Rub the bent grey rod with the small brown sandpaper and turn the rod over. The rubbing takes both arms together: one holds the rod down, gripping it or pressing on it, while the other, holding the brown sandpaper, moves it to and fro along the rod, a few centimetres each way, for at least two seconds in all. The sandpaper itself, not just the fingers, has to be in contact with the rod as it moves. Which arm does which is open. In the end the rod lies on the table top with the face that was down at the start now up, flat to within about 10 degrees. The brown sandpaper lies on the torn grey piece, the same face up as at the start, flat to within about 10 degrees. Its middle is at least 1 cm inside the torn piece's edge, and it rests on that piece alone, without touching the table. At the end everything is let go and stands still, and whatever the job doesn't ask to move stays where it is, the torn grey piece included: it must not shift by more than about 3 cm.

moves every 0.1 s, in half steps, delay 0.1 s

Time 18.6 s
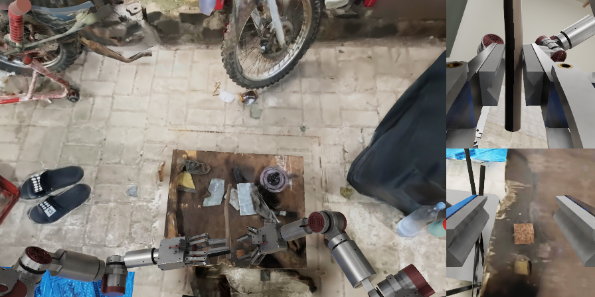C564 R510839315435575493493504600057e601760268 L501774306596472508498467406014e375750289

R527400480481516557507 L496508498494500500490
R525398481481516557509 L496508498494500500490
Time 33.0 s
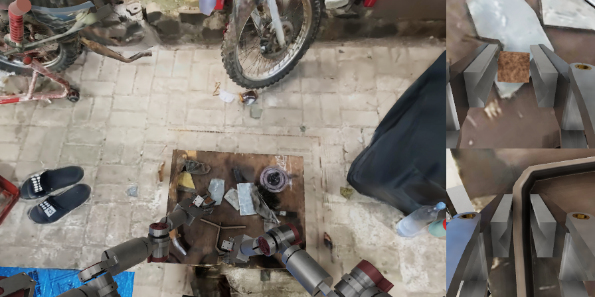C564 R495861317464593512532500595015e571752268 L483859368540576551578501437027e415753281

hold
R500498500500500500523 L500500500500500500515
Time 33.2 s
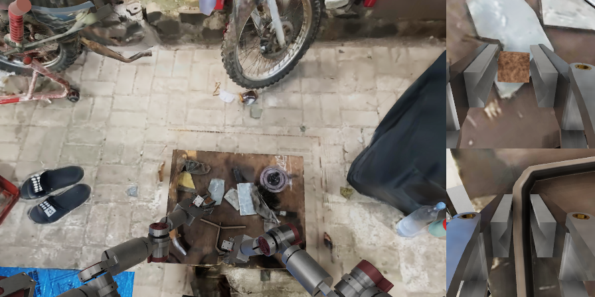C564 R495861317464593512532500595015e571752268 L483859368540576551578501438027e415753281

R500498500500500500523 L502500500500500500515
R502500500500500500518 L502500500500500500509
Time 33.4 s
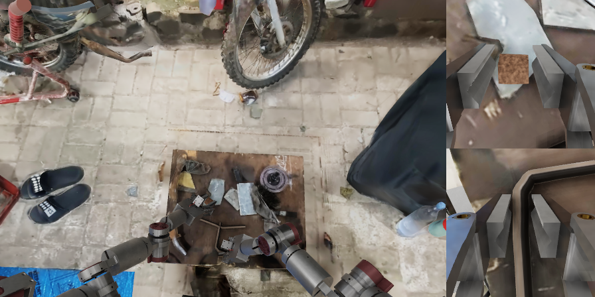C564 R495861318464592512532500595025e571752268 L483859367540576551578500438036e415753281

R500502500
hold
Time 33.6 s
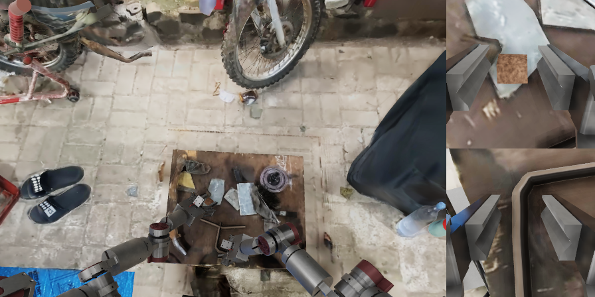C564 R494860318464592512532500595035e571752268 L483859367540576551578500438041e415753281

hold
hold
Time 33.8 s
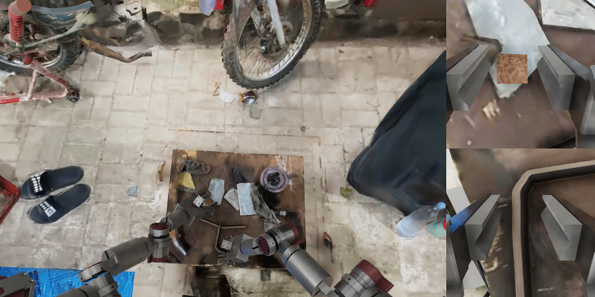C564 R495861318464592512532500595036e571752268 L483859367540576551578500437041e415753281

R508476498 L494480492
R514454497 L487458485
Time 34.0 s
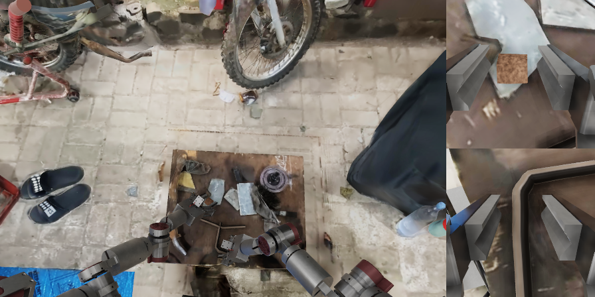C564 R494859318463592513532500595036e571753268 L484857368541575552578501437041e413753281

R534448492500498500508 L466452460496498498507e392538470
R553444489500498500508 L439458451496496498507
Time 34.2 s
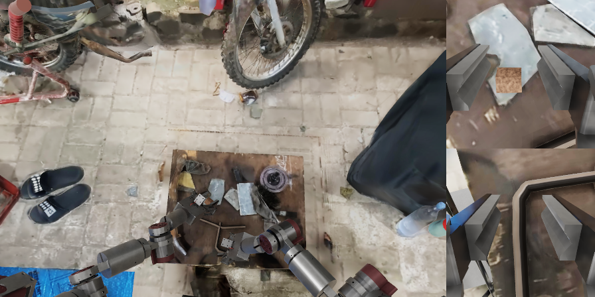C564 R495853318463592513531500595037e575755265 L483851366542575552577501437042e405756278

R583438485500500500520 L417450449498498502517
R603432484500502498516 L405438441498498502514
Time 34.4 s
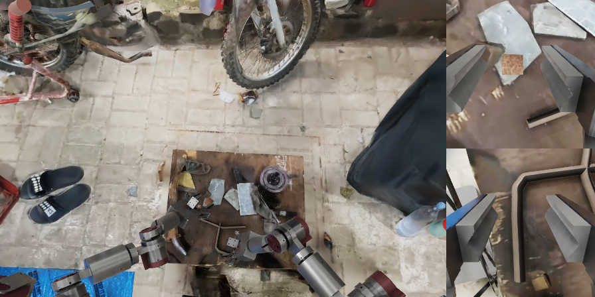C564 R501846317462592513531499595045e582759262 L477845361542575552578500437050e394759274

R609438484498502498522 L401442442498498502519
R601438484500500500515 L407446443500500502512
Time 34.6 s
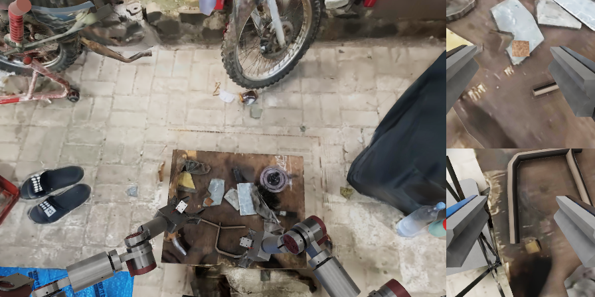C564 R512838315463592513531500595059e590762259 L468837355541575552578500437062e382761269

R586448489500500498517 L423456452500500500514
R570460490500500498511 L436466462498498500509
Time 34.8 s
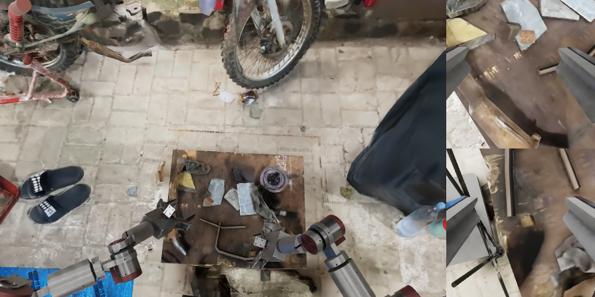C564 R522831314463592513532500595071e597763257 L460831350542575552578500437072e372760265

R548470493500500500510 L454474475498498502508
R534482496500502500506 L469482484
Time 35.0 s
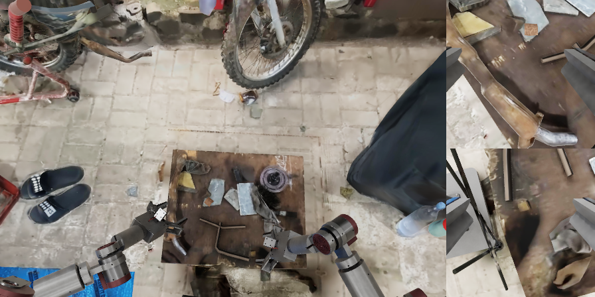C564 R528827313463592513532499595079e602764257 L454828346541575552578500438079e366759261

R516492499 L483492491
R504498500 L494500498
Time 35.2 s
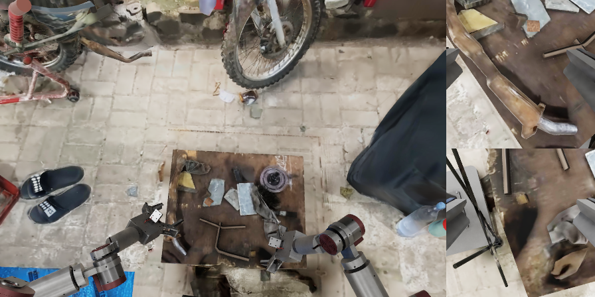C564 R531825313463592513532499595082e604764256 L452826345541575551578500438081e364758260

hold
hold
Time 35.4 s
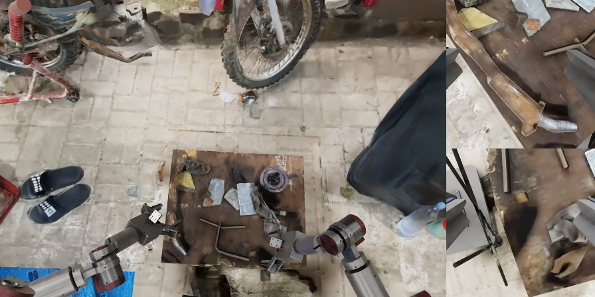C564 R531825313463592513532499595082e604764256 L451826344541576551578500438081e363758260

hold
hold
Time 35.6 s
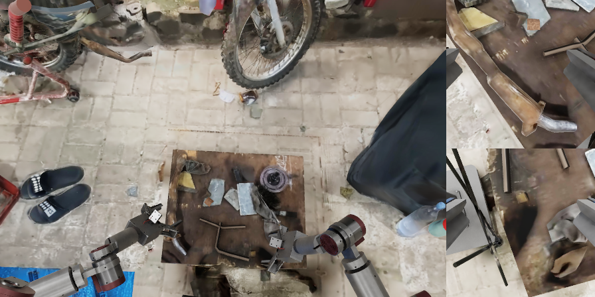C564 R531825313463592513532499595082e604764256 L451826344541576551578500438081e363758260

hold
hold
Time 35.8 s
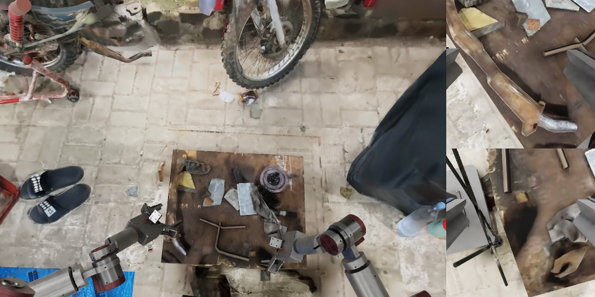C564 R531825313463592513532499595082e604764256 L451826344541576551578500438081e363758260

hold
hold
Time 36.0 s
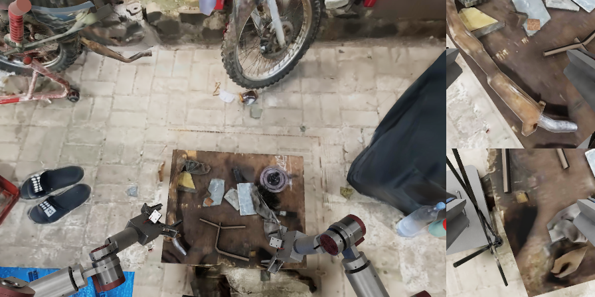C564 R531825313463592513532499595082e604764256 L451826344541576551578500438081e363758260

hold
hold
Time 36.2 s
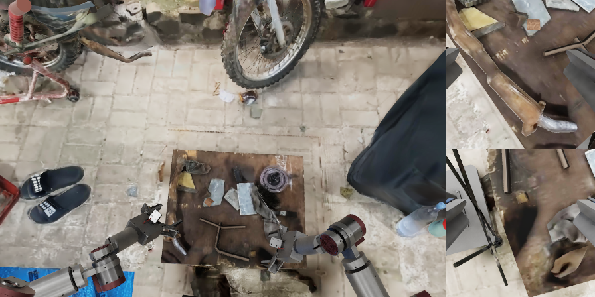C564 R531825313463592513532499595082e604764256 L451826344541576551578500438081e363758260

hold
hold
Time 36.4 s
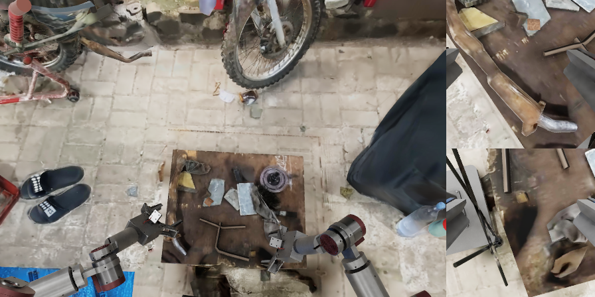C564 R531825313463592513532499595082e604764256 L451826344541576551578500438081e363758260

done
